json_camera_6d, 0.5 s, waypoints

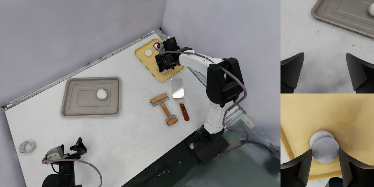R 152 -167 845, -19 -10 98, 91 -38 14, 55. L -345 247 642, -35 -75 56, 92 -38 7, 89. Camera 759, 0 -36 -93
{"right": {"position": [0.152, -0.167, 0.845], "rotation": [-0.360, -0.918, -0.164, 0.912, -0.384, 0.144], "gripper": 0.055}, "left": {"position": [-0.345, 0.247, 0.642], "rotation": [-0.158, -0.536, -0.829, 0.924, -0.377, 0.068], "gripper": 0.089}}

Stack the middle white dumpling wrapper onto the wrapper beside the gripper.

{"right": {"position": [0.146, -0.177, 0.835], "rotation": [-0.348, -0.910, -0.226, 0.912, -0.384, 0.142], "gripper": 0.040}, "left": {"position": [-0.345, 0.247, 0.642], "rotation": [-0.158, -0.536, -0.829, 0.924, -0.377, 0.068], "gripper": 0.089}}
